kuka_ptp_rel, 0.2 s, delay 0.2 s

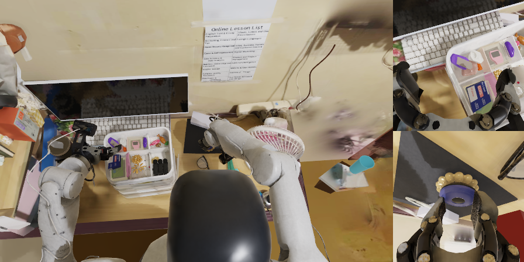R joints -171 93 120 -50 -134 -3 -33, 553 -50 30, 23 13 -96, -57 82 -3, 42. L joints 82 -51 -110 -126 35 -2 -75, 450 340 308, 76 -23 -61, -26 -96 3, 120. Camera 44 21 1249, 42 -2 -91, -3 -100 0

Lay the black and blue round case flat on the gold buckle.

R: PTP_REL {A1 0.03, A2 -0.03, A3 0.03, A4 -0.04, A5 0.04, A6 0.04, A7 -0.09}
R: GRIP(53.2)
